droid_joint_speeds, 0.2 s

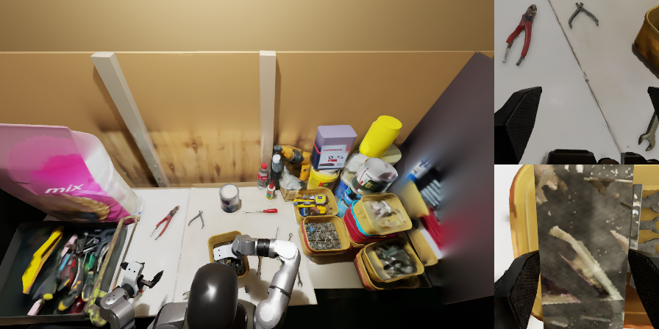R joints -98 -43 84 -17 57 51 37, 217 3 112, -11 33 -94, 96 26 -2, 62. L joints 23 39 73 -46 -19 72 -79, 160 291 187, 76 -27 -59, -31 -95 4, 82. Camera -50 -61 1051, 66 0 -75, 3 -100 2

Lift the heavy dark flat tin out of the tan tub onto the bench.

[-0.01, -0.32, -0.04, 0.15, 0.07, 0.03, 0.05, 0.40, 0.00, 0.00, 0.00, 0.00, 0.00, 0.00, 0.00, 0.00]
